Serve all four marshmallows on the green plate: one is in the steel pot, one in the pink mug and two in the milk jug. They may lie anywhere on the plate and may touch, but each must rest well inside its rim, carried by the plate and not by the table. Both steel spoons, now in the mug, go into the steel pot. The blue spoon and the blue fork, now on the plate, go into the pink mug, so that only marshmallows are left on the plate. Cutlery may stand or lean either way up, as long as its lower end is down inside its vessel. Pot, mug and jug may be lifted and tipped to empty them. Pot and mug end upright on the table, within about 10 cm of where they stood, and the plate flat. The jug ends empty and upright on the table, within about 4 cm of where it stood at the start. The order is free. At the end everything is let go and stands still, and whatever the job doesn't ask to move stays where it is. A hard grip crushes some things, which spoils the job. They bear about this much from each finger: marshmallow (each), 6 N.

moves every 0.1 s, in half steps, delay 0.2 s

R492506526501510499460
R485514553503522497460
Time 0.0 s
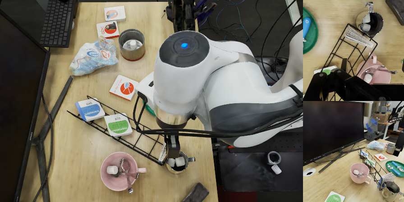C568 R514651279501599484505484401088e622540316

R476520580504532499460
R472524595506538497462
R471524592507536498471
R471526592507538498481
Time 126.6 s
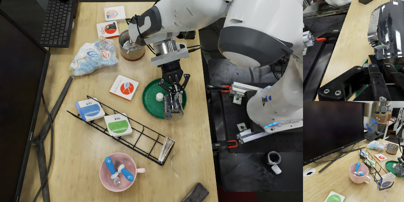C568 R530698327527546415404524483007e550572322

R493490496470506499494
R493490496470506499494
R493490496476504499494
R493490496484502499494
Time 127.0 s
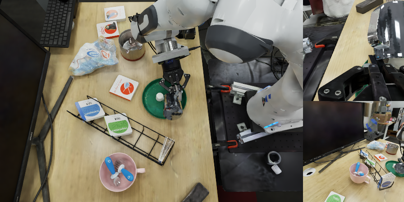C568 R530698327524535409404523484007e547578327

R494490494490500499494
R493486490492500500494
R494484489492500500494
R496484490492500500494
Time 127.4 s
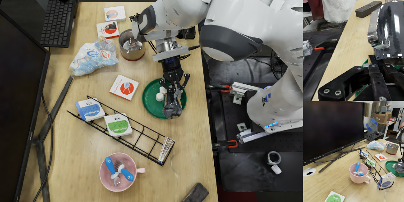C568 R530699328523532408404522484007e545581330

R497488494
R497494497
hold
hold
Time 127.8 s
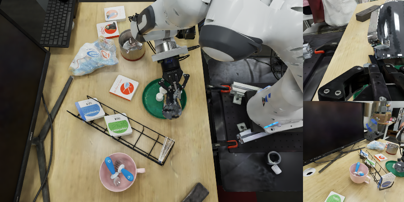C568 R529697326523529407404522483007e545581330

hold
hold
hold
hold
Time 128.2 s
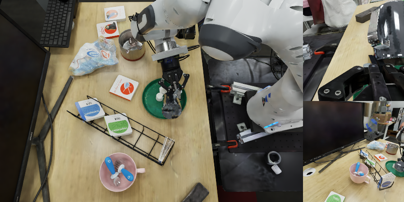C568 R529697326523528407404522483007e545581331

hold
R501498501494502500494
R500496503486504500494
R501494504479504499494
R502494507476506499494
R502490510476506499494
R502486510475506500494
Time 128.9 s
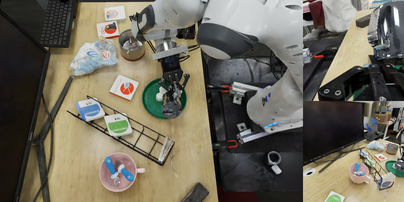C568 R529696326521520404404520483007e545584334

R500480508475504500494
R499478507475504500494
R497486506483502500494
R499494504492500500494
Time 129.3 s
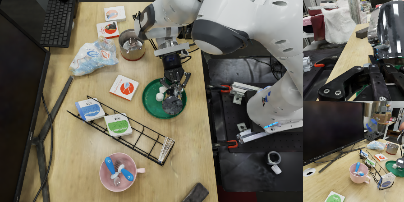C568 R529693327518507402403518484007e544588339

hold
hold
hold
hold
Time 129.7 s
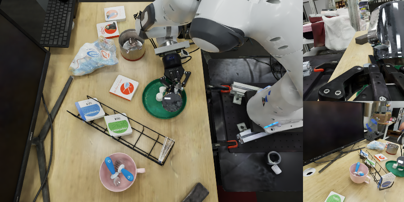C568 R529692328517503401403517484007e544590342

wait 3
R503498497514496500494
R503496494528494500494
R501492493542490499494
R501486487554488499494
R504476482559486499494
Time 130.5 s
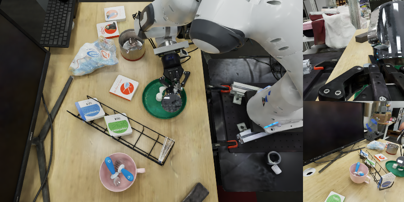C568 R528693328519510402403517483007e544587338

R507472479561488501494
R511470480559486502494
R515470481557486502494
R517472486554482505494
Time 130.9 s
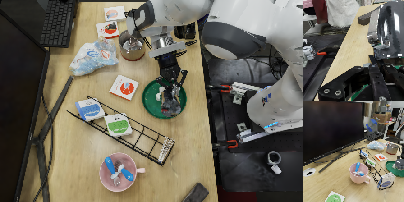C568 R527692327528535411405522479007e549576327

R515472487551480508494
R515472490548478511494
R515472490547476512494
R515472493543474514494
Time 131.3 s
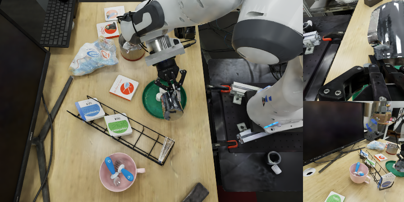C568 R527689326538557427408526472007e558564318

R515472493541472515494
R515472493541472518494
R514472494538472521494
R514464491537474525494
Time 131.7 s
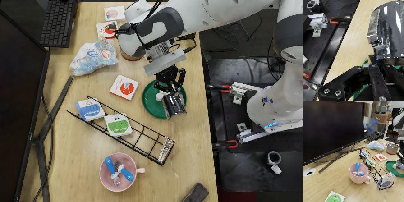C568 R527687327546572448412528462007e568555313

R514458489536474526494
R514430486533480532494
R512406481530484538494
R512384473526486545494
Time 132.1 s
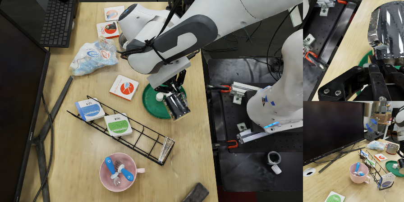C568 R528682328547584473417531453007e583547315

R512372462522488549494
R515372445519486552494
R515376436520486553494
R517390422522484552494
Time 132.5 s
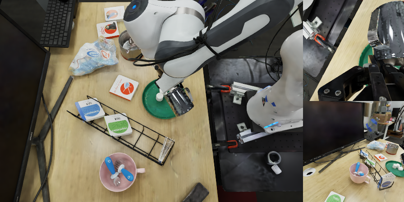C568 R527666327534594493418526449007e607542327

R520402413525484549494
R524434404523484545494
R526460402525486541494
R523484419519488532494
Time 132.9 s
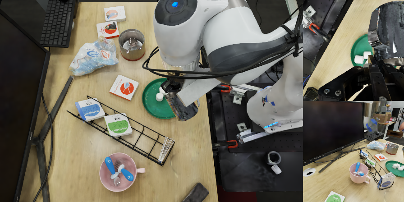C568 R527649316512599509418515444007e628543335

R517508419517488534494
R512524416517486534494
R509528422515486531494
R512540419517486531494
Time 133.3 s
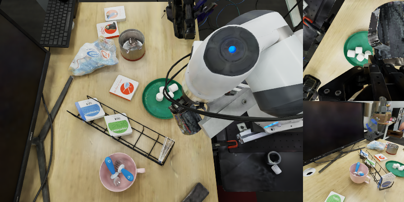C568 R529647306499598520420511442006e636545335

R509550419517484531494
R508550429515486528494
R506562428516486529494
R505570429517484528494
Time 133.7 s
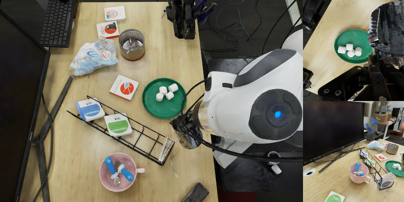C568 R531652294481593532423506437006e637544331

R505568435514486525494
R505578438517484525494
R502584441519484527494
R502578449514486522494
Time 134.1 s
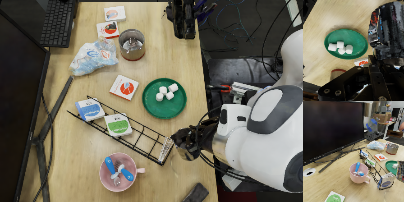C568 R531660286467585541426503433006e632542324

R505590452514486522494
R504596453516486524494
R502588458514486520494
R502588460514488517495
